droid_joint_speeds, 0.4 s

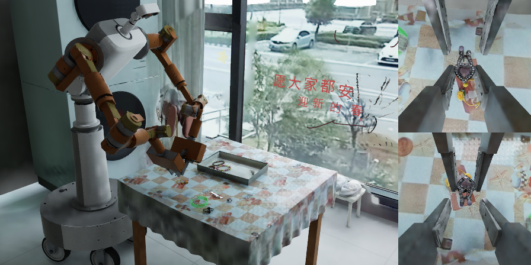R joints 2 45 5 -113 38 48 21, 324 -146 77, 16 52 -84, 96 -29 1, 30. L joints 0 91 -26 -74 -53 68 30, 335 -112 70, -15 -51 -85, -96 28 0, 19. Camera 999 -1677 881, -32 88 -34, 94 34 0

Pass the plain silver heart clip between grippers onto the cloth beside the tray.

[0.02, -0.06, 0.00, -0.07, 0.02, 0.01, 0.01, 0.65, 0.00, 0.00, 0.00, 0.00, 0.00, 0.00, 0.00, 0.81]
